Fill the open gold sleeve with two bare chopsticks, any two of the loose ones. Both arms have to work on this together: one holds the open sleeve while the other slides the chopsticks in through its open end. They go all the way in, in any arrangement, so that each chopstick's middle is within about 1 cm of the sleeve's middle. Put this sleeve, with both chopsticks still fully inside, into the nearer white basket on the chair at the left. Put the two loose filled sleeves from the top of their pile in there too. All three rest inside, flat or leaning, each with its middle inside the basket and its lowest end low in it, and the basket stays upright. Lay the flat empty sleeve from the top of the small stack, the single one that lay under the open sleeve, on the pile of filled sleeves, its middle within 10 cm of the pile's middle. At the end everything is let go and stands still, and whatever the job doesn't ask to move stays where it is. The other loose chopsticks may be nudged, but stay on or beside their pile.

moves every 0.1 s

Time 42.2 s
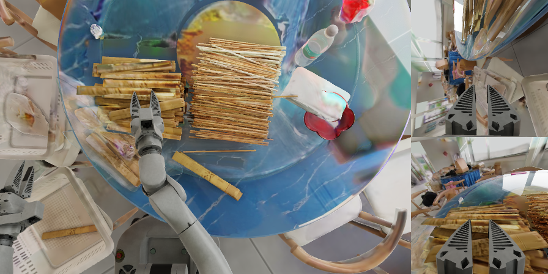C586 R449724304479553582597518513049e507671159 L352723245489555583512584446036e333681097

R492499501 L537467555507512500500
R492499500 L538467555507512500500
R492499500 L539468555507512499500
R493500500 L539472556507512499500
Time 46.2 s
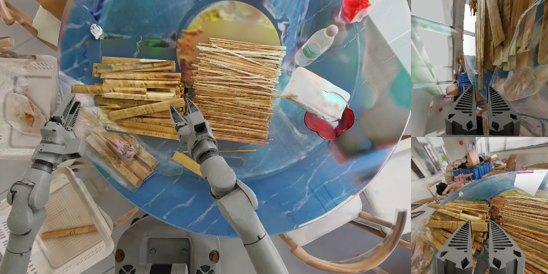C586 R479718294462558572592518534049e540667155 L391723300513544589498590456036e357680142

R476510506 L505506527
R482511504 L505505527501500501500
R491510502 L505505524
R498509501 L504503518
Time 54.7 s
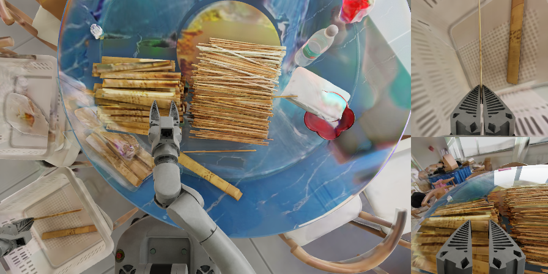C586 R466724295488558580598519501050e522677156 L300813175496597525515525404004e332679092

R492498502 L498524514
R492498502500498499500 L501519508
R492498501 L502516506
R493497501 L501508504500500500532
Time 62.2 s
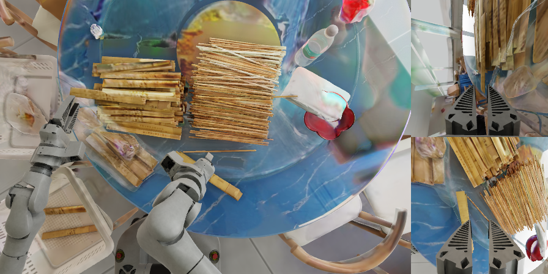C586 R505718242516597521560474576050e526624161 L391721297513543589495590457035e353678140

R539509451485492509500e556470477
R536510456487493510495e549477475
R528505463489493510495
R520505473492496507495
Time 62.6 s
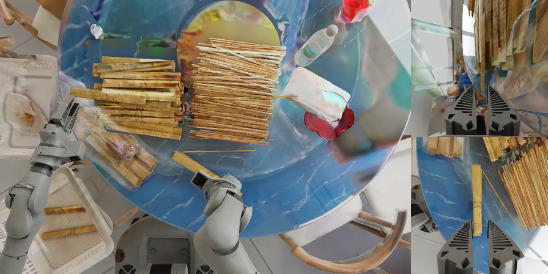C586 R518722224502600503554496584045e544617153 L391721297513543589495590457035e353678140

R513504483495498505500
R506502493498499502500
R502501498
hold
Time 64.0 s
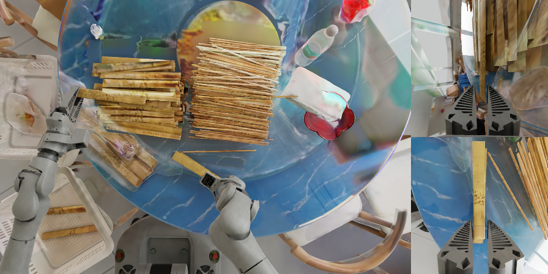C586 R521739221500600501553499585044e548625153 L392727308513543589495590457035e361675149

R498507499 L502501506
R498504499 L502500503
R498502500
R498502500
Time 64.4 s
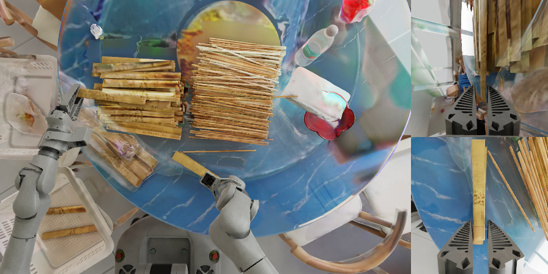C586 R521740221500600501553499585044e548626153 L392727309513543589495590457035e363675150

R498502499
R499502499
hold
hold
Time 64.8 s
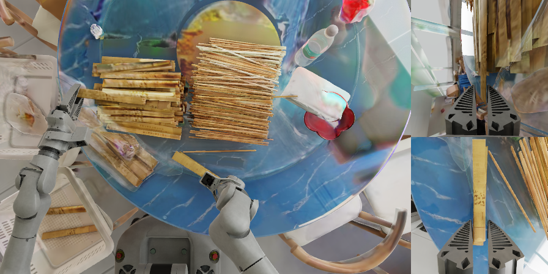C586 R521740221499600500553500585044e548626154 L393727309513543589495590457035e363675150

R500500500
R500499500
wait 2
R500500500500500500495 L500500500500500499495
R500500500500500500495 L500500500500500499495
R500499500500500500494 L500500500500500499494
R500499500500500500494 L500500499500500499494
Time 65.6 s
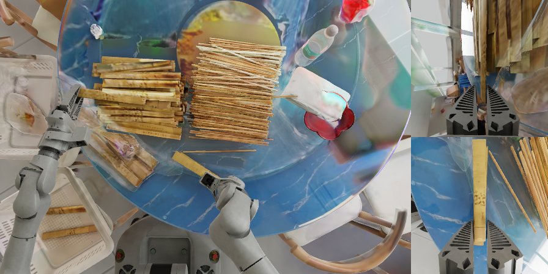C586 R521740221499600500553500585037e548626154 L393727309513543589495590457029e363674150

R500500500500500500494 L500500499500500500494
R500500500500500500494 L500500500500500500494
R500500500500500500494 L498500500500500500494
R500500500500500500495 L498500500500500500494
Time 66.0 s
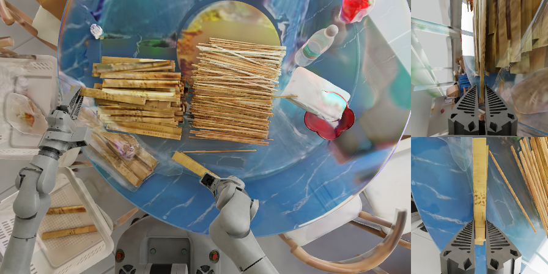C586 R521740221499600500553500585029e548626154 L393727309514543589495590457018e363675150

R500500500500500500494 L500500500500500500494
R500500500500500500495 L500500500500500500494
R500500500500500500495 L500500500500500500495
R500500500500500500507 L500500500500500500495
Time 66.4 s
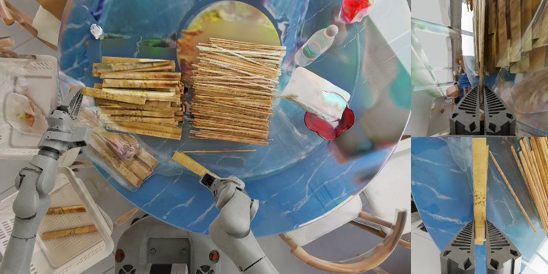C586 R521740221499600500553500585029e548626154 L393727309514543589495590457009e363675150

L500500500500500500495
L500500500500500500495
hold
hold
hold
L500500500500500500507
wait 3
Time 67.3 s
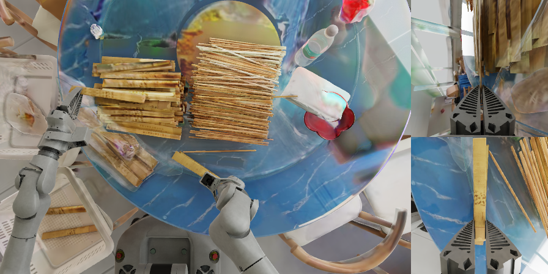C586 R521740221499600500553500585029e548626154 L393727309514543589495590457004e362674150

R500496500 L498494499
R500492500 L496488498
R501489501 L492478496
R502489500 L489472495
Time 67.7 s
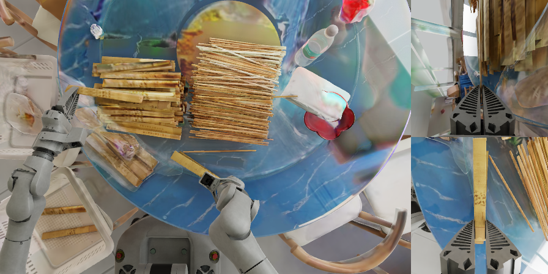C586 R520738221498600500553501585029e548625153 L391720308514543589495590457004e360674149

R503493500 L490475496
R503497500 L492483497
R503500499 L495492498
R503500499 L497498499
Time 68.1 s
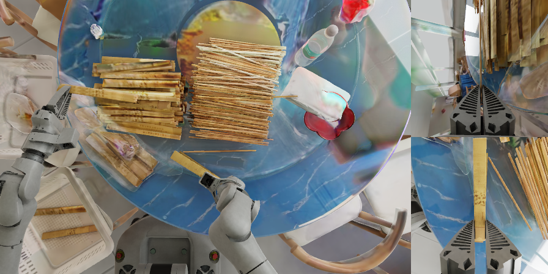C586 R520736221499600500553501585029e548624153 L389714307514543589495590457004e357672147

R503500500 L498501499
R503500500 L498501499
R502500500
hold
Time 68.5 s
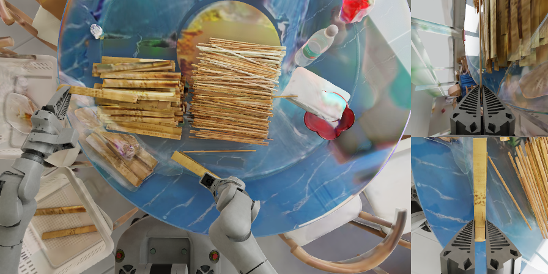C586 R520736221499600500553500585029e548624153 L389714307514543589495590457004e357673147

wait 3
R500493500 L496499495499498500500
R500486500 L492498489499497500500
R493478511504495499500 L483495475498493500500
R488474522508491497500 L474495463496490500500
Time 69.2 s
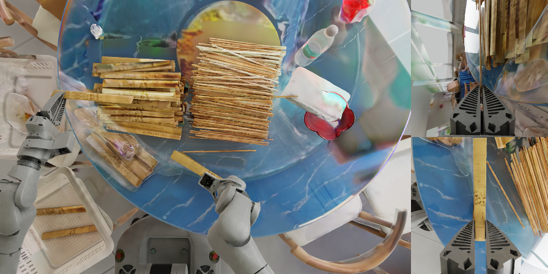C586 R520730224501600503550497586029e548621153 L384712300508545589499589455004e353675142

R480474532511488497500 L467495453496488501500
R477477537513487497500 L463496447495486501500
R476479537513487496500 L463501444495488500500
R476480536512487496500 L463503444495490500500
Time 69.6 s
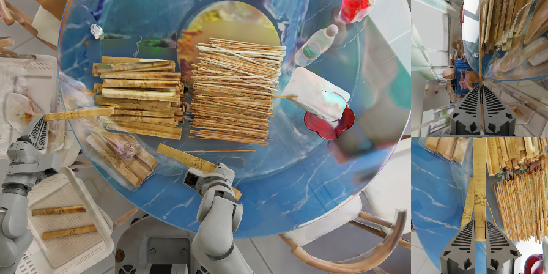C586 R513722238505598521534479592029e544617153 L370710279493551586508586449004e344678130

R474482537512487496500e492501505 L462510443494492501500
R473484537513488497500e493505505 L464512444494494501500
R473493532511490497500 L465518443494496500500
R471494533511490498500 L466521442494497500500
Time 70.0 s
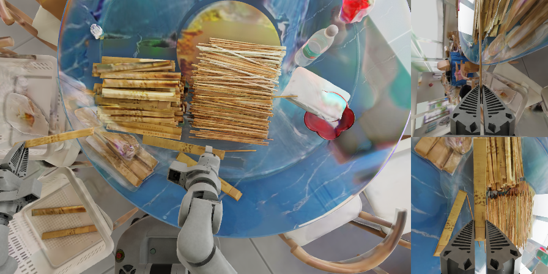C586 R504715254506592539518460590029e541617155 L354711258486556581514582445004e335676113

R468496535511491498500 L467526441493498500500
R469499534510492498500 L469529440493498500500
R467502533510493499500 L471532440492499500500
R466504533510494500500 L473536440491500500500e494494444
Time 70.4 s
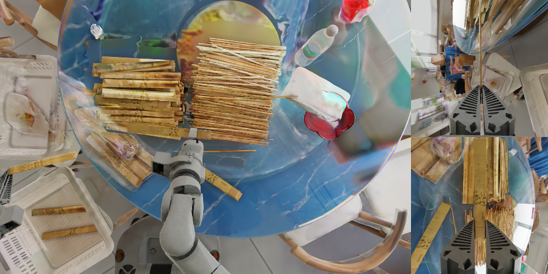C586 R492712269503584554508446584029e535622159 L339716236484562577517579441004e329672092

R466506532509494500500e482526511 L474540440491500499500e498498445
R466507532509494500500e480528511 L475543440491500499500
R468512530508495500500 L477546441490500498500
R466510530508495500500 L478547443489500498500
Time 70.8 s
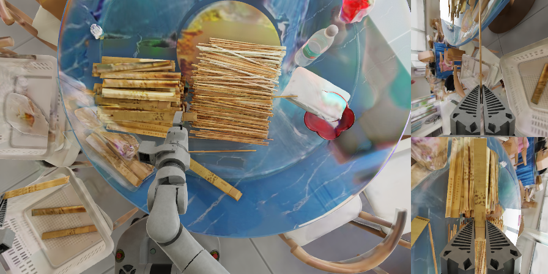C586 R482713282500577564502436577029e528630162 L329727217484569571518573434004e329673073

R468511527507496500500 L478548446489501498500
R473514524506497500500 L479550448490501497500
R480518519503498500500 L481554451489501497500
R485521515 L483555454489501498500e501490483
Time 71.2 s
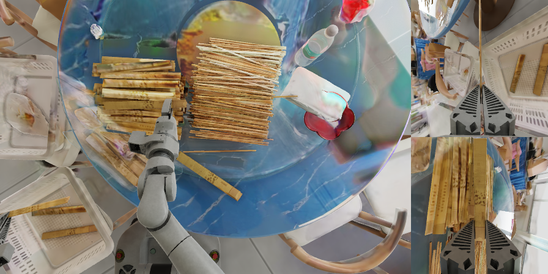C586 R472717294499571571498429571029e518639165 L320748195487580559520561423004e332673060

R489521510 L485554458489502498500e499488490
R492520506e488522500 L486556459488502498500
R495512502500499501514e496513499 L487557462489502498500
R496507498 L487556464489502498500
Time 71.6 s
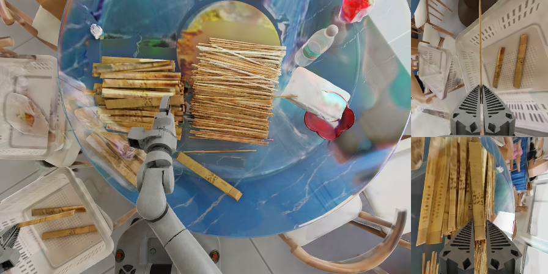C586 R471721297498570571498429570037e513646165 L314771179491588546519547414004e332670059

R497501498499499501510 L488558469489503498500
R497499499 L488558474490503499500
R498498500 L488558485492502499500
R498499500 L489560492493502499500
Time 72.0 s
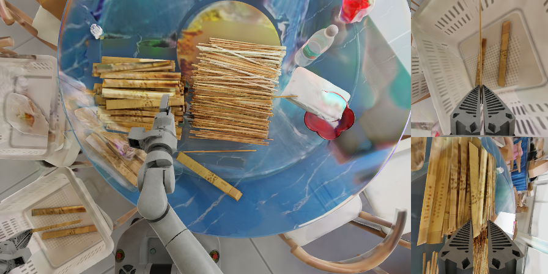C586 R470721296497571571498429571042e514645165 L311794168494594533518534408004e331672066

R498500499 L490553501494502499500
R498500499 L490546507495502499500
R498500499 L491534512
L493526513
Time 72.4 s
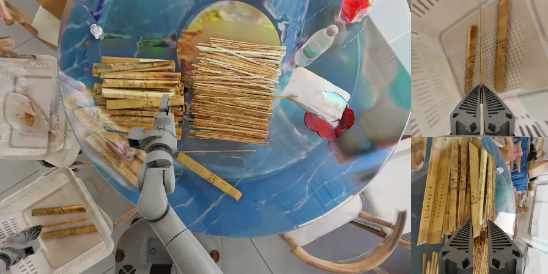C586 R470721296497571571498429571042e514645165 L308817166497597525516526405004e332680081

L498521508
L500517505
L501509504501501500532
L501503502500501500532
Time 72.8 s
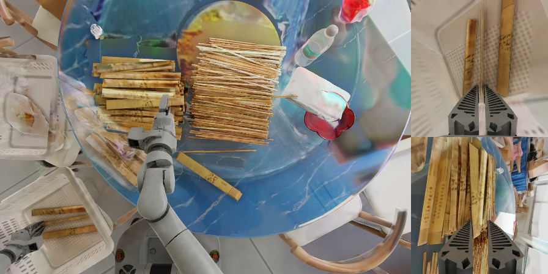C586 R470721296497571570498430571042e514645165 L308822168497596526516527405025e333683085

L501501501500501500519
hold
hold
hold
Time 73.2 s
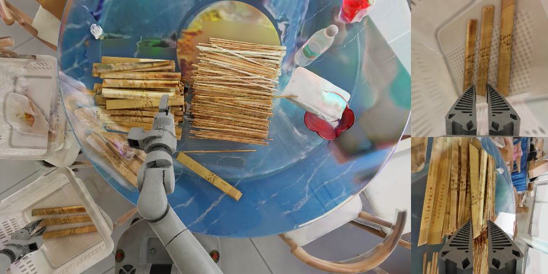C586 R470721296497571570498430571042e514645165 L308822168497596526516526405035e333683085

hold
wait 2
R500498497 L500493500
R501495494 L500486500
R503487488 L499474499
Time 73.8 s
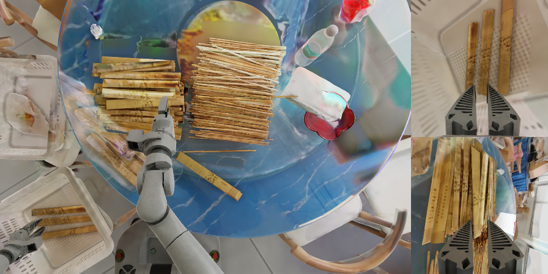C586 R469721295496571570498430571042e515644165 L308819169497596527515527405035e333682084

R505481483 L500467498
R506477480 L502461499502498501500
R506476479 L504458500504497502500
R506476478 L507452500507496502500
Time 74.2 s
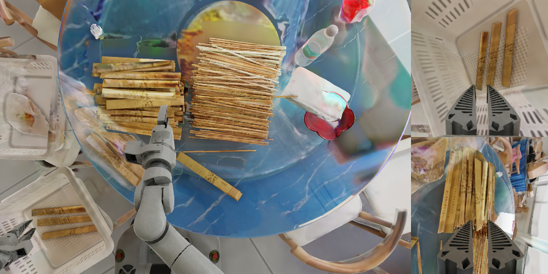C586 R470713285496572570498430572042e524634164 L308799173493594534517534408035e330674073

R506476479 L509445503509495502500
R505481485 L511450500508495501500
R504486490 L510456500507495501500
R503493496e505500499 L506470500505496501500
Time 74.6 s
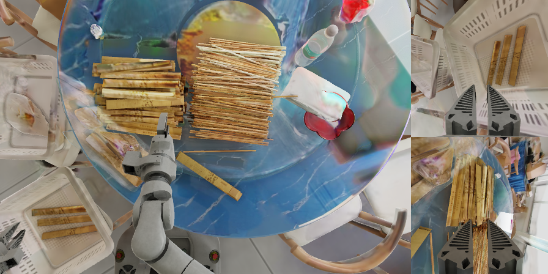C586 R471706279496571570498430571042e529629162 L310778176489589545522546414035e331670060

R503496500e502504500 L504481499503497500500
R504503500 L502491498
R503504499 L501498498
R502503500
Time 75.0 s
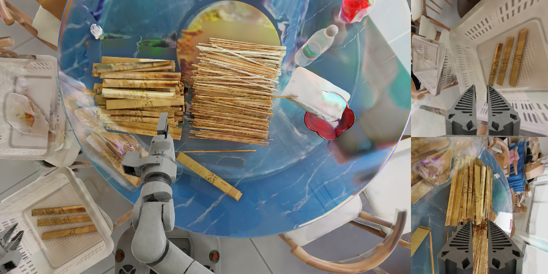C586 R471706278496571570498430571042e529629162 L311774176488588546523548415035e332670057

R501502500
R501501500
hold
hold
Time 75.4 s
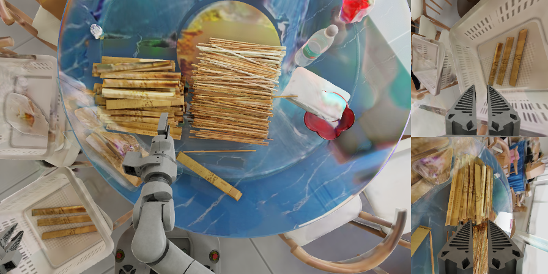C586 R472706278497571570498430571042e529629162 L311774176488588546524548415035e332670057

hold
hold
hold
hold
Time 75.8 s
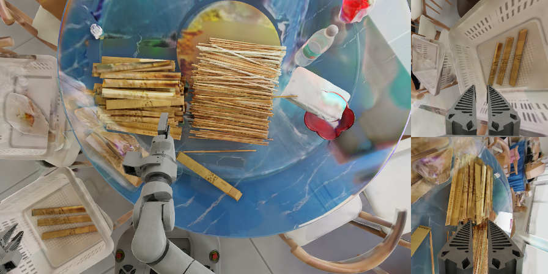C586 R472706278497571570498430571042e529629162 L311775176488588546524548415035e332670057

hold
hold
hold
hold
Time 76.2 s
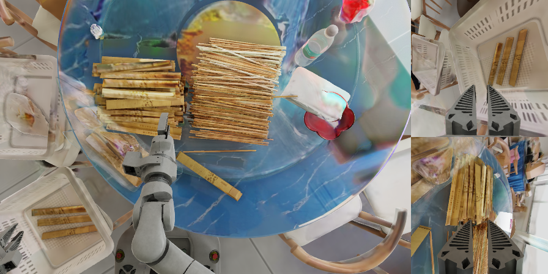C586 R472706278497571570498430571042e529629162 L311775176488588546524548415035e332670057

hold
hold
hold
hold
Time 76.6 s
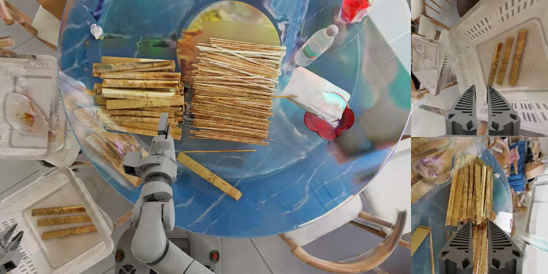C586 R472706278497571570498430571042e529629162 L311775176488588546524548415035e332670057

done
